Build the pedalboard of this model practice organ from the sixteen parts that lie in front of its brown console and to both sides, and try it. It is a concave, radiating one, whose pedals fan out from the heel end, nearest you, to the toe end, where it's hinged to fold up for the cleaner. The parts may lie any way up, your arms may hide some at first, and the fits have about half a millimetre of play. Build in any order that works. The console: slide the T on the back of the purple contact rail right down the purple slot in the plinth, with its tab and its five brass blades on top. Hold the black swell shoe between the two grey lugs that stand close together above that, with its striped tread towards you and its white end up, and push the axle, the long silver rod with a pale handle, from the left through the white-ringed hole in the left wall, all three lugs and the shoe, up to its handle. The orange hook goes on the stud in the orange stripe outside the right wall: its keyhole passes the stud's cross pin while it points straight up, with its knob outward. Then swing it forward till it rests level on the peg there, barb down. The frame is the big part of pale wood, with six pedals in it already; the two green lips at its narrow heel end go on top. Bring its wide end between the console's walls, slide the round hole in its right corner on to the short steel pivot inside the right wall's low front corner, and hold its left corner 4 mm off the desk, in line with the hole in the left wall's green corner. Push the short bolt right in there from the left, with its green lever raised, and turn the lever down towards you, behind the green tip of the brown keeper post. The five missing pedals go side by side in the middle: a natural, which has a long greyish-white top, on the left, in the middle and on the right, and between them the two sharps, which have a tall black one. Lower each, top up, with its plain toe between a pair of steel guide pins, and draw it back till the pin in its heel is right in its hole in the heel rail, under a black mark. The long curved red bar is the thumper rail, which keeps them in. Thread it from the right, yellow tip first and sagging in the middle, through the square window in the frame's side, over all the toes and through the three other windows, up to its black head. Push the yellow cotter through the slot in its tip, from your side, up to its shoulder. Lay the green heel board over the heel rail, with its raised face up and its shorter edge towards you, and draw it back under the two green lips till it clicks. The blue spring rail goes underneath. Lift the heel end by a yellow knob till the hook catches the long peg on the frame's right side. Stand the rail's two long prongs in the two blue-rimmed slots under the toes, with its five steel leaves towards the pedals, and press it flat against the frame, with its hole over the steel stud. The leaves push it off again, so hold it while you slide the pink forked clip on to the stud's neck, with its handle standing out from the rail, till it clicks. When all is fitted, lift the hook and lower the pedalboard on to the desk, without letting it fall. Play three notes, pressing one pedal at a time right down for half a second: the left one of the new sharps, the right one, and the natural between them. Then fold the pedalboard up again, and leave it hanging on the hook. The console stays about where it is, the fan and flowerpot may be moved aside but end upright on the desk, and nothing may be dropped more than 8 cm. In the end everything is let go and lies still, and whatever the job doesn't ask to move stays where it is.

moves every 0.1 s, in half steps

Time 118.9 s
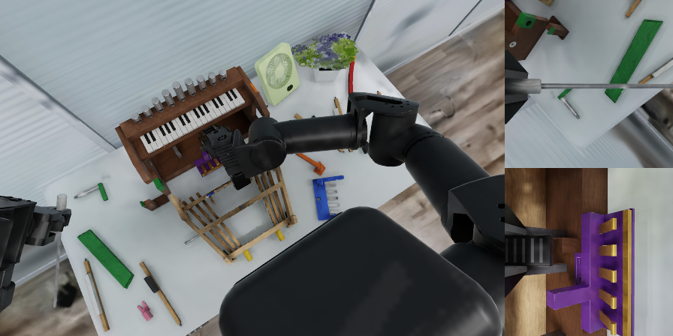C572 R466685340463571560415500447031e569626310 L397642273482594529404477514016e403567189

L463478504513466485490
L463480504513466485490
L463482504512464484490
L463486504512466484490
